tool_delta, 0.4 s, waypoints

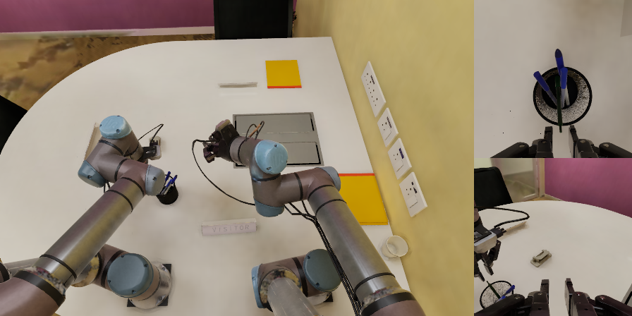R -103 748 520, -58 60 55, 69 0 72, 20. L -350 923 488, 0 100 0, 18 0 -98, 21. Camera 1080, -2 85 53, 100 2 0

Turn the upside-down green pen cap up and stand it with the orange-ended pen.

R500500500500500500501 L501502543500500498499
